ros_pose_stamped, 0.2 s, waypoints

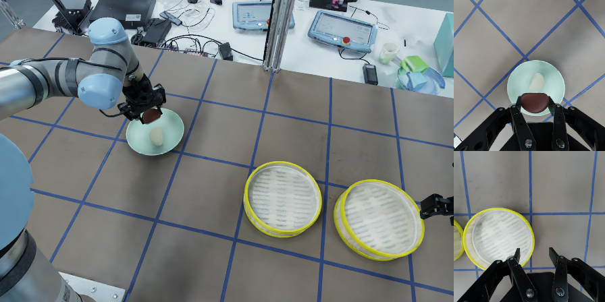R 459 -491 124, 0 0 -100, 1 -100 0, 70. L 604 343 108, 5 -5 -100, -73 68 -7, 60. Camera 154 -10 785, 49 11 -87, 23 -97 1
right_pose: {position: {x: 0.4590, y: -0.4908, z: 0.1236}, orientation: {x: 1.000, y: 0.003, z: 0.000, w: 0.002}}
right_gripper: {position: 0.0697}
left_pose: {position: {x: 0.6039, y: 0.3428, z: 0.1078}, orientation: {x: -0.400, y: 0.916, z: -0.033, w: 0.012}}
left_gripper: {position: 0.0600}

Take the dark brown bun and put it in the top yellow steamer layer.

right_pose: {position: {x: 0.4587, y: -0.4906, z: 0.1227}, orientation: {x: 1.000, y: 0.000, z: -0.001, w: 0.004}}
right_gripper: {position: 0.0703}
left_pose: {position: {x: 0.5936, y: 0.2907, z: 0.1429}, orientation: {x: -0.218, y: 0.967, z: -0.130, w: -0.006}}
left_gripper: {position: 0.0604}
